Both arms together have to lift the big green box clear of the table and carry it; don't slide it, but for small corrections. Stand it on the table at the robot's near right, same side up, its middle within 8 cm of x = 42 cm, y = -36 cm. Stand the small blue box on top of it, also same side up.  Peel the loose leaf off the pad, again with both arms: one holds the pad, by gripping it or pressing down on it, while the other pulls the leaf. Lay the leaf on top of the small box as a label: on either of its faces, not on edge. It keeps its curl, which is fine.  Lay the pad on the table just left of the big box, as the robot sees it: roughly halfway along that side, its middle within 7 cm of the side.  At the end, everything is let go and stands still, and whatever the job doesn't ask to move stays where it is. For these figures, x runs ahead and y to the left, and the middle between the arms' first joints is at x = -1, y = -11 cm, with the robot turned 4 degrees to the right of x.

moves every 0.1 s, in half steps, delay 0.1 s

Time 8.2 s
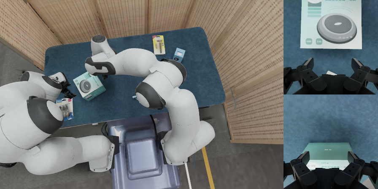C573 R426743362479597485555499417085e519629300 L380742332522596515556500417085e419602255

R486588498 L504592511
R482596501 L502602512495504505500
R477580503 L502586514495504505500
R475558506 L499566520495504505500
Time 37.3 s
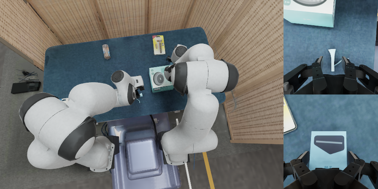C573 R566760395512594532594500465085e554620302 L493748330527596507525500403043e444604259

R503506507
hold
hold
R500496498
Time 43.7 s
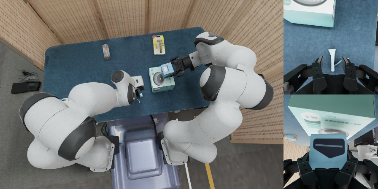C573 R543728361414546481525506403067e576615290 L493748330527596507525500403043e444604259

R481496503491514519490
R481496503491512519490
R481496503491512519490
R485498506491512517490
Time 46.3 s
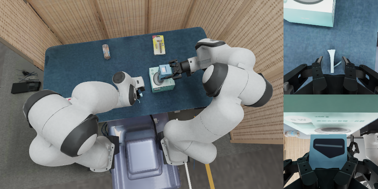C573 R538731360406532485516498401067e580619294 L494751330526596507526500404043e445605262

R505528505505500495490 L517544511
R506524503507500495490 L515538510
R506524503507498495490 L512534512
R506524501507498495490 L510532512
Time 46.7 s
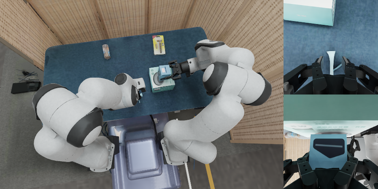C573 R538733360406531485515498401067e581621296 L495756330526596507527500404043e448607268

R506524501507498495490 L510528512
R506524501505500493490 L508526511
R506524501505500493490 L506524511
R506522501505498493490 L506520511
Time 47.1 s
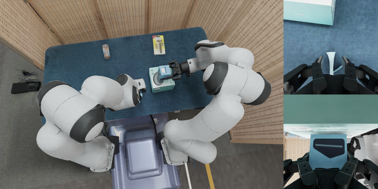C573 R538734360406531485515498401067e582621297 L496758330526596507527500404043e449609270

R504520501507498495490 L506516511
R504518501507498495490 L506514511
R504518499505498495490 L506512511
R504516499505498493490 L506510511
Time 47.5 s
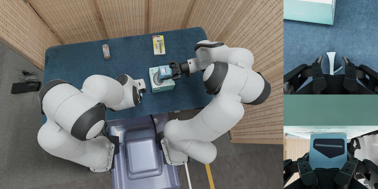C573 R538735361406531485515498401067e582621297 L496759330526596507527500404043e449609272

R504516501505498493490 L505510509
R504514499505498495490 L503508507
R503512496503498494490 L502506502
R501510496
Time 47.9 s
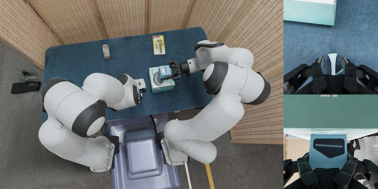C573 R539735361406532486515499401067e582622297 L496761331527596507526500403043e449610274

R501510496
R501510496
R501510496 L498496500
R503510496 L498496500
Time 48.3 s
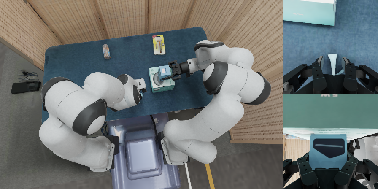C573 R539735361406532485515500401067e582622297 L497761331527596507525500403043e449611275

R503510496 L498496500
R503510496 L498496500
R503510496 L498496500
R503510496 L498496500
R503510496 L498496500
R503510496
R503510496
R503510496
R503510496
R503510496
R503510496
R503510496 L499500496
R503510496 L499500496
R503510496 L499502496
R502506498500500498518 L499506496498498500500
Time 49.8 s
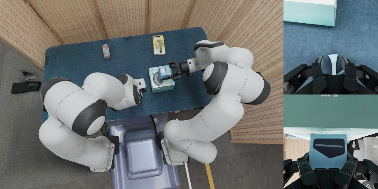C573 R539735361407533485516500401067e582621297 L497761332527596507525500403043e449611274

R502502498500500498518 L498512498
R502502498500500498518 L500520498498496500500
R503498496500500498513 L500530500
R503490496 L502536500
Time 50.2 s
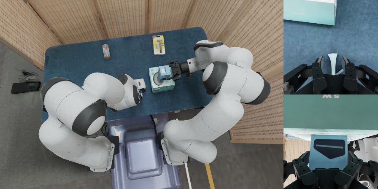C573 R539736361407534485516501401082e582621297 L496761331527596507527500404043e449611275

R503484496 L504540503
R503458496 L507536505500500500460
R503434494 L511528508500500498460
R501410494 L515520510502500498461
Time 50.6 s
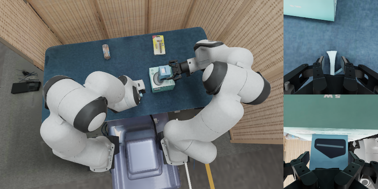C573 R539735362407534485516502401085e581621296 L495764330526596507528499404034e449612277

R500392490 L515516510502502498471
R498396486495502491500 L515514510502502498481
R496408483497504481500 L513516510500502498483
R489428478497506469460 L511508508500500498483
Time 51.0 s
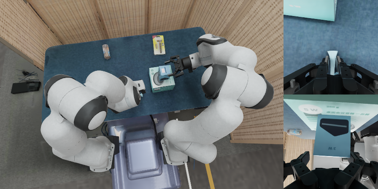C573 R540724363408537486517504401085e577615291 L495764331526596507527500404017e449613278

R484446473498506457460 L507500505498500498483
R474466470500508447460 L504484503498496498490
R469478467502508444461 L500468500497492495490
R467490463502508448470 L492452501491478491490
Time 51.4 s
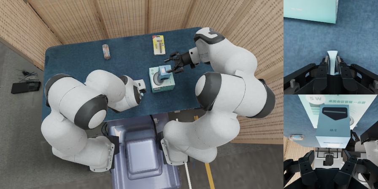C573 R538717364417555488516503401060e568608281 L496764332527596508528500404017e449613279

R471498461501508452478 L482434499486466486490
R483514465499508465487 L475424502483458479490
R495526469497508477495 L471418506481454477490
R502534474496508489500 L468420509479452477490
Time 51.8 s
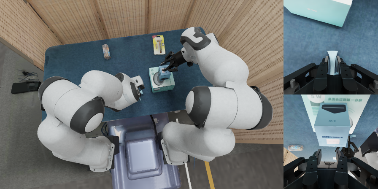C573 R533716362431572491516503401034e559603271 L494759334532594508542493410017e446610275

R507538479493508495500 L466426511479452477490
R505534481492508497500 L463434515479452477490
R502532486494506499500 L463440519479452477490
R500524488494506499500 L464444523477452476490
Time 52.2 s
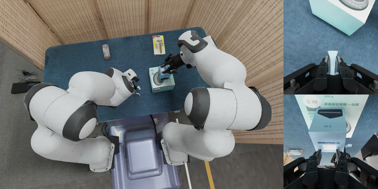C573 R534721361433574492514503401034e559603270 L489751340540591509561481423017e442607269

R500516490496504499500 L470444528477452476490
R498496490 L473446534478452474490
R498482490496504499500 L474446537480452475490
R478460487492508499500 L475448535480452475490
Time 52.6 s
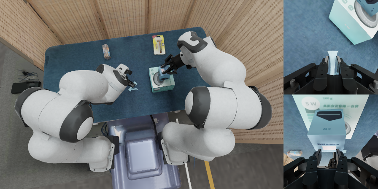C573 R534722361433574492514502401034e559603270 L484746346547588512575468442017e439606267

R460438484490514500500 L477448533480454475490
R456438483488514500500 L485454520483466479490
R433448478488516502500 L489456517485470481490
R417466473485518504500 L489458517487470482490
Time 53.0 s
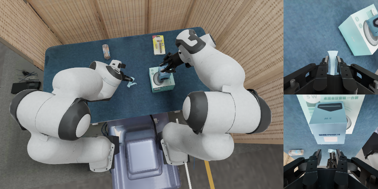C573 R531716361435575493511501401034e556602267 L479742352552584516582457462017e437605267

R402482469483520504500 L489456517485468481490
R426494469486518502500 L493462509488478484490
R427500473486518500500 L492462511488478484490
R425502475488522500500 L490460513489476482490
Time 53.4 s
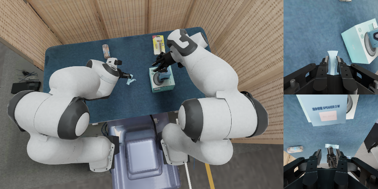C573 R519713360434574492507496400034e553601264 L477740356554582519584452474017e436605267

R414502477486524500500 L487458516487472480490
R433502478488520500500 L492462511488478484490
R431508475488520500500 L495464505490482486490
R429512477488522500500 L500466500492486487490
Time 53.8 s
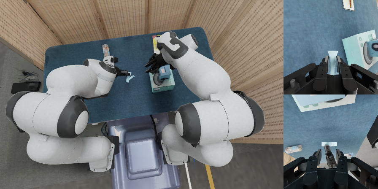C573 R506713358433574493501492400034e551601262 L474737360556580523583446487017e435605267

R420518478486524500500 L502468498492488487490
R439516479488520500500 L503470494494492489490
R448526480488518500500 L503472492495494491490
R460536486490518500500 L503472490495496491490
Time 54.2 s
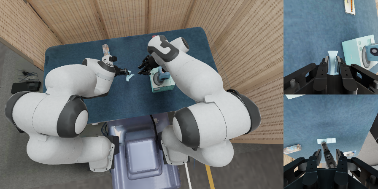C573 R495715356433574495495488401034e549601262 L474737361556579524582444492017e435605267

R467540489490516500500 L506474489495498493490
R469542489490514500500 L506474489495498493490
R473538492490512502500 L506474489497498493490
R481530493491510503500 L502478488
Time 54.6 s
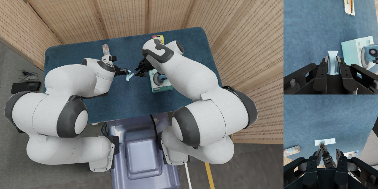C573 R490719355434575496492487401034e548602264 L474736361557578524581442493017e435605266

R485524494493510503500 L500486488
R484520496494510501500 L500494486
R484520498496508501500 L500502488
R484518496496508501500 L501504490
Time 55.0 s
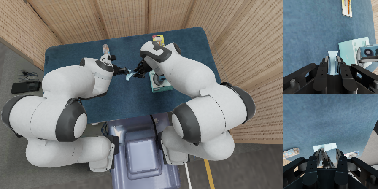C573 R488722355434575496490486401034e548602267 L474733361559577524580440494017e435604264

R482518495495508503500 L501504496
R482518497495508503500
R488516498495506503500 L497502504
R492512499495506503500 L499502504
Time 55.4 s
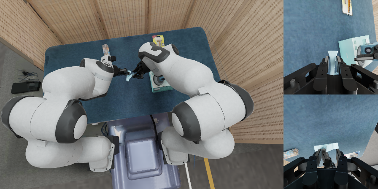C573 R486724354434575496490486402034e548603268 L474733359559577524580441494017e435604263

R494508499495506503500 L499502504
R494504501497506504500
R494504501497506504500
R494502501497506504500
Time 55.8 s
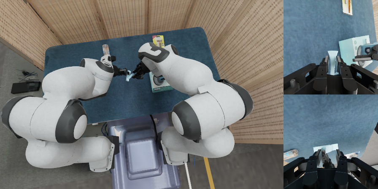C573 R486725354434575496490485402034e548603269 L474733359559577524580441494017e435604263

R496504501498504502500
hold
hold
hold
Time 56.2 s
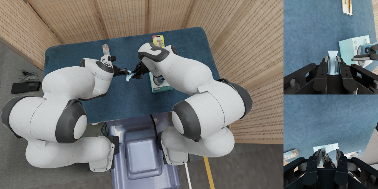C573 R485725354433574496488484402034e548603269 L474733359559577524580441494017e435604263

hold
hold
hold
hold
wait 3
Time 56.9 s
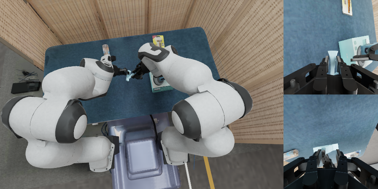C573 R485726354433574496488484402034e548603270 L474733360559577524580441494017e435604263

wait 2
R502502502502504500490
R505506507504508501490
R505508507506508499493
R506510503504504499500
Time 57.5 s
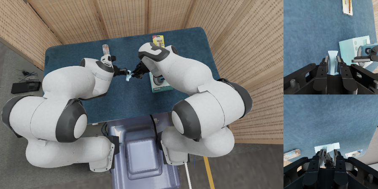C573 R485725356433574499485485402024e548603270 L474733360559578524580441494017e435604264

R507510495504502499476
R505510493502500498476
R505510491502498498476
R505510491502498498483
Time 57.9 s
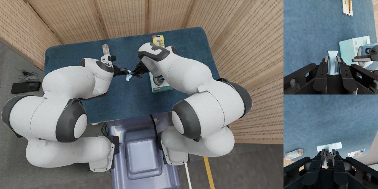C573 R485725357433574501483486402013e548603270 L474733360558578524581441494017e435604264

R505508493502498500492
R503506494
R501502494
R501502496
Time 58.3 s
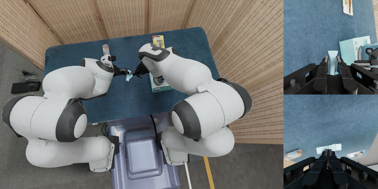C573 R486726356433574501484487402001e548603270 L474734360558578524581441494017e435604264

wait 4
R502496498
R505494497
R511490494
R516484490
R524476485
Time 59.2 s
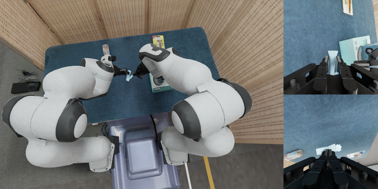C573 R486727355433574501484487402001e548603269 L474733360558578524581441494017e435604264

R531468480
R536462479
R536462479 L496500497
R534464479 L496500497
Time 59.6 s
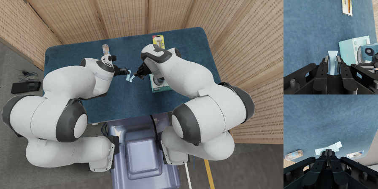C573 R490725354433574502483487402001e548602266 L475733360559578524581441494017e435604264

R529468480 L496500497
R527472482 L496500497
R525476484 L496500497
R525476484 L496500497
